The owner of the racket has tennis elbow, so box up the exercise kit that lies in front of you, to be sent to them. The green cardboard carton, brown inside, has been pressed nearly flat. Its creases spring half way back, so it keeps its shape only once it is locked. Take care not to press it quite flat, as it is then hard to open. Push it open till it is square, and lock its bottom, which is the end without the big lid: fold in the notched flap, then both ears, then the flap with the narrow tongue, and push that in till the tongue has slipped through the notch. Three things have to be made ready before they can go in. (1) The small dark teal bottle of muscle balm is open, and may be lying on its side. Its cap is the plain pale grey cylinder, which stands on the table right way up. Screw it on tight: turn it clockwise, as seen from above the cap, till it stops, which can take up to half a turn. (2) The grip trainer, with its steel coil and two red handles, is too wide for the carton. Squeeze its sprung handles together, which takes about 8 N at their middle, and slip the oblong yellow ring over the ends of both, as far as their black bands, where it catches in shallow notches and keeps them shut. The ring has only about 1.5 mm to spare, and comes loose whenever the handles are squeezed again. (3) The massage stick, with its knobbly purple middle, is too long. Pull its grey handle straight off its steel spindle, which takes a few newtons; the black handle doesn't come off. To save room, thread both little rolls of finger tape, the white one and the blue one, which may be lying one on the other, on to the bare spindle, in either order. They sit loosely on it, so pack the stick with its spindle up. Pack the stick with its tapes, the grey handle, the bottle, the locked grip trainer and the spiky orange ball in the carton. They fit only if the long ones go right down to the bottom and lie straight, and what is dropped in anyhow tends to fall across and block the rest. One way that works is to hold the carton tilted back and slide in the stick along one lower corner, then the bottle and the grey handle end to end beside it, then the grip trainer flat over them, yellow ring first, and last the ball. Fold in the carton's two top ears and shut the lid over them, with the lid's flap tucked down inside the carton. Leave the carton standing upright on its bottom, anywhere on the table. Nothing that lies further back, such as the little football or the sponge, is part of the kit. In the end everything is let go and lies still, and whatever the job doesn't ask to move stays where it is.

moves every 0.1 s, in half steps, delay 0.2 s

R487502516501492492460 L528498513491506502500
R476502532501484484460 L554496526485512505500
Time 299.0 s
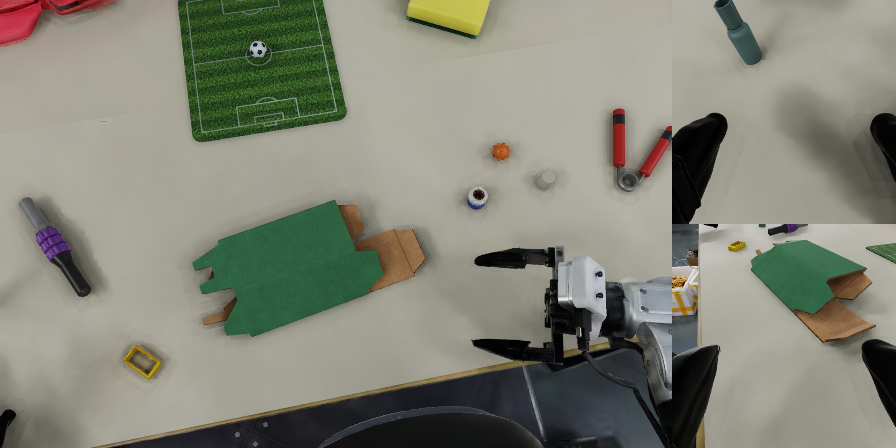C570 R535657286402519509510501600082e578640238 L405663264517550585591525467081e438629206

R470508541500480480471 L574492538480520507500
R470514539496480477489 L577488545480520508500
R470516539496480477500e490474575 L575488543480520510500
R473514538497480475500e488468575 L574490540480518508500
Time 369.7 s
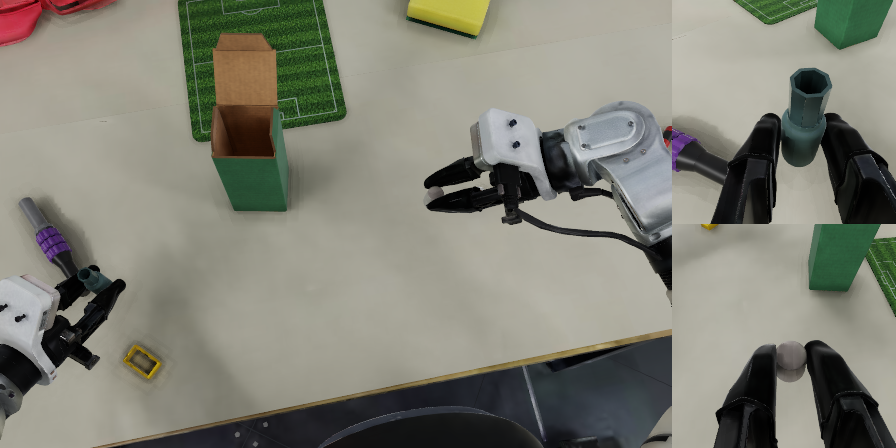C570 R520640308415552490489500599018e574618269 L442657294548539579585501448019e432619218

R445480469498468498490 L561498501500530498490
R445480469498468498490 L563500500498530500490
R441478469498466498490 L567502500498532500490
R444480471500468498490e458476529 L563500500498530498490
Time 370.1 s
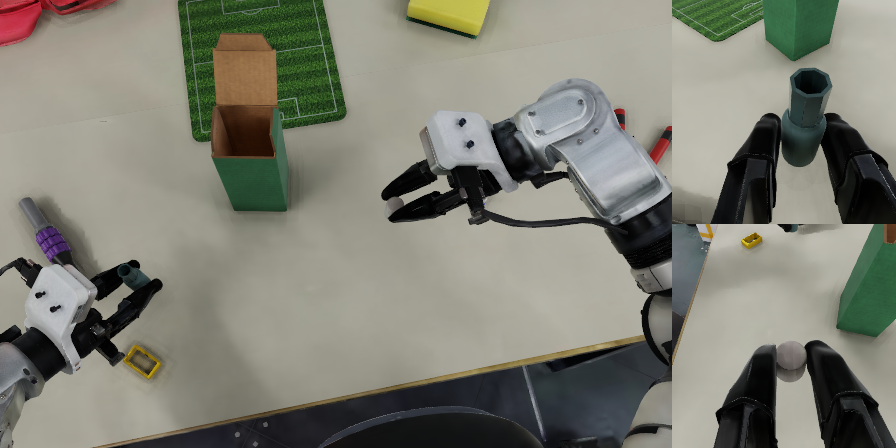C570 R511635303418552476472500596018e569616274 L451657294560539570576500435019e432620221

R446504472500476498490e464486520 L561502499498530498490
R442526465498478500490 L565502498498532498490
R440532464498480500490 L561500499500530500490
R461518479500488500490 L567500498498532500490
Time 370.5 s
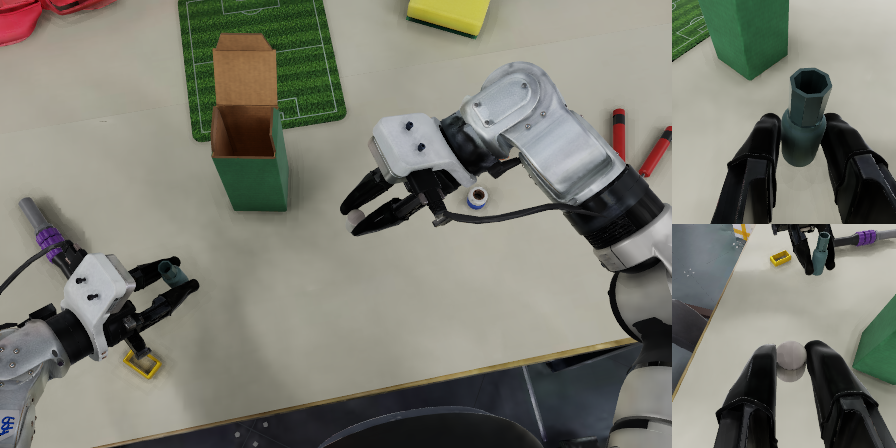C570 R500634297424552460454501589018e562614278 L464657294573539556561500420019e433623226

R485508495 L578500498498538500490
R494500499 L561500499498530498490
R494500499e499486504 L559502499498530500490
R494500499e499484504 L565502500498534500490
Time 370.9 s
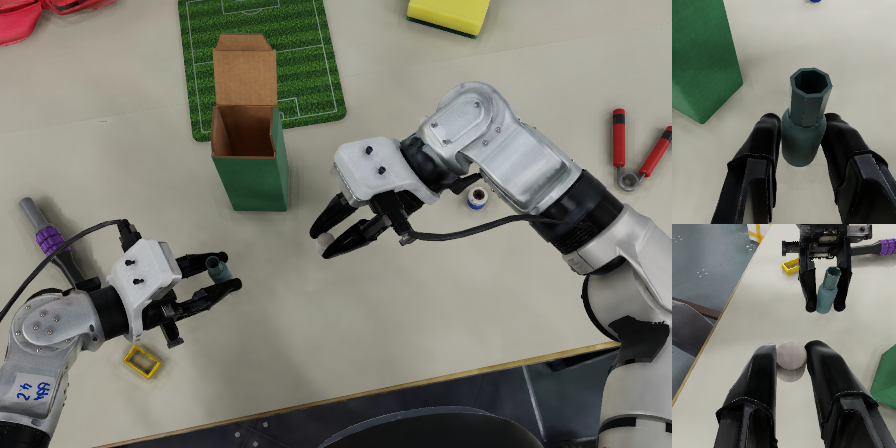C570 R496637295426551457450502587018e559616279 L475656294583538540543500410019e435625232

R494498497 L557498500500528498490
R493500495 L551502499498526500490
R494498497 L553500498498526500490
R494496497 L559496501500528500490
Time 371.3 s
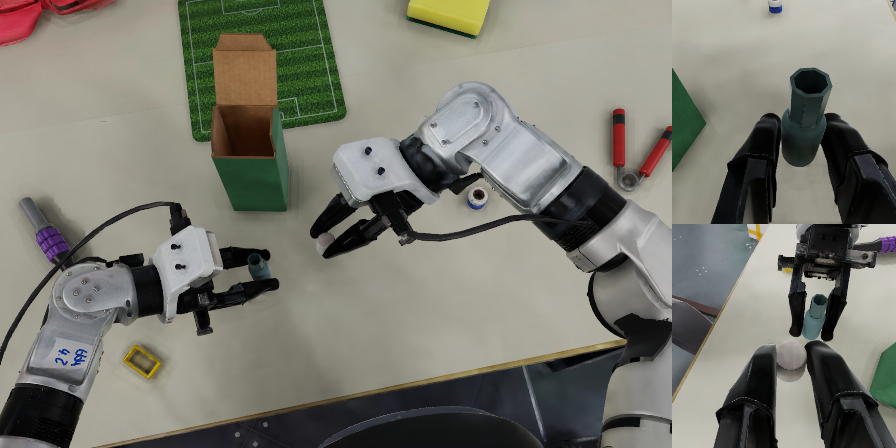C570 R496637295426552457450502587018e559614279 L484657294589539525528499404019e439627239

R494496497 L535500498500518500490
R494496497 L530498502500516500490
R494496497 L530496502500516498490
R494496497 L534494502502516498490
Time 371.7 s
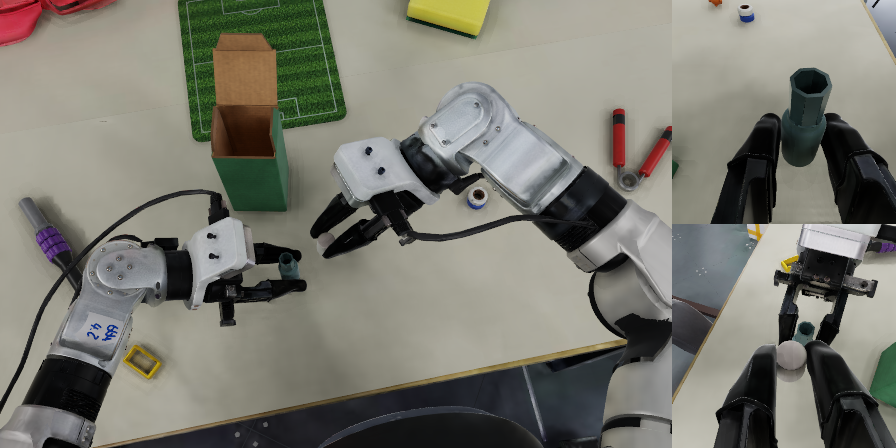C570 R496637295426552457451502587018e559614279 L491657294591539514516498401019e442629244

R494498497e497484504 L528496501500512498490
R494498497e499484504 L526494501500512498490
R496498497 L526492501502512498490
R496500497 L524494500502512498490
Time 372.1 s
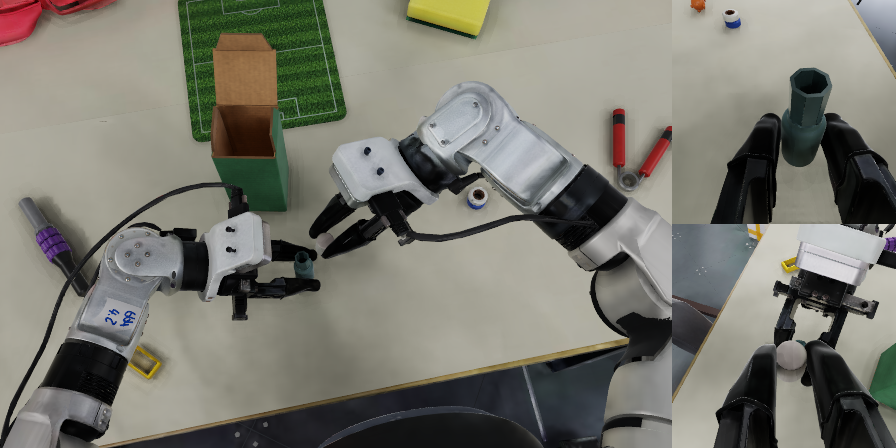C570 R496637295427552457450501587018e559613279 L494657294592539507509498400019e444629247

R496498499 L524494500502512498490
R496498499 L520492502502510498490
R496498501 L516492501502506498490
R496498501 L512492500
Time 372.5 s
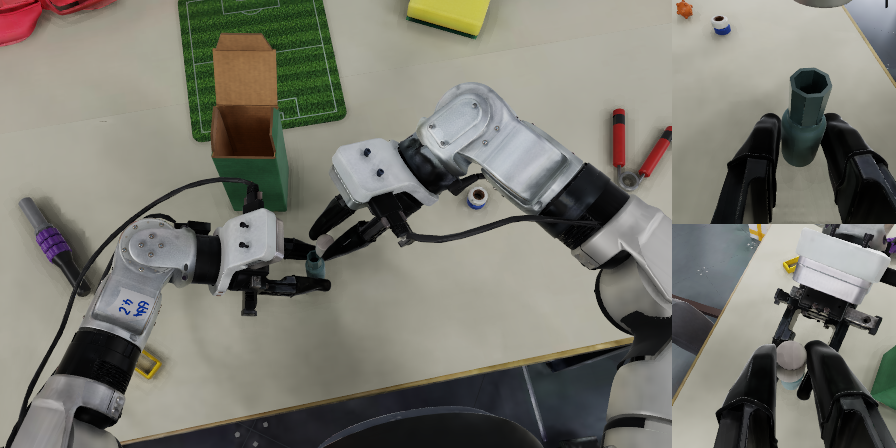C570 R496637294427552456450502586018e559612279 L497657294592539502504498400019e446629249

R496498499 L512492500
R494498499 L512492500
R494498499 L512492500
R496498497 L512492500
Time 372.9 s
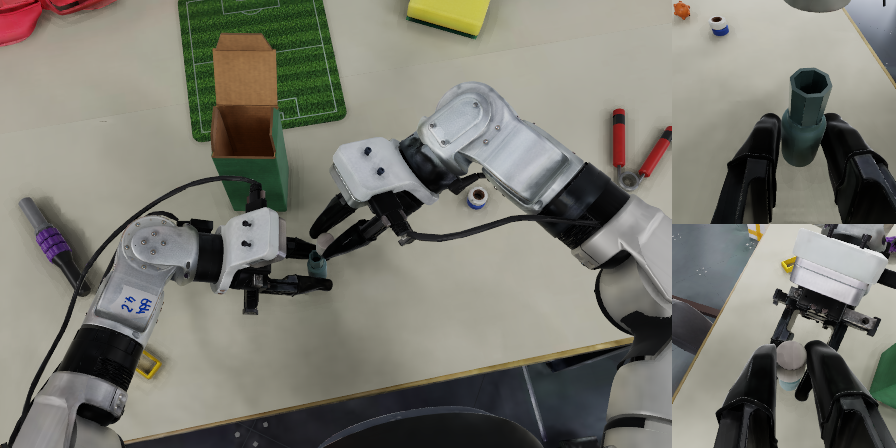C570 R496637295426552457450502587018e559612279 L497657294592539502503498400019e447629250

R496498497 L512492500
R496498497 L512492500
R496496499 L508492501
R496498499 L508494501
R496498499 L508494501
R496498499 L506494501
R496498499 L506494501
R496498499 L506494501
R496498499 L506494501
L506494501
L504494501
